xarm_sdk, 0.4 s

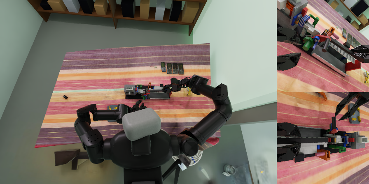R 433 -232 119, 4 64 -77, 100 -7 0, 16. L 334 -28 92, 63 -39 -67, -76 -50 -42, 21. Camera 66 0 1286, 30 0 -96, -5 -100 -2
right.set_servo_cartesian([432.5, -232.4, 119.2, -179.9, -39.8, 86.0])
right.set_gripper_position(146)
left.set_servo_cartesian([334.2, -28.2, 91.8, -147.8, -37.5, -77.8])
left.set_gripper_position(197)

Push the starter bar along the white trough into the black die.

right.set_servo_cartesian([433.9, -216.5, 116.9, -179.9, -39.8, 86.0])
right.set_gripper_position(0)
left.set_servo_cartesian([334.1, -28.2, 91.7, -147.7, -37.6, -77.9])
left.set_gripper_position(207)
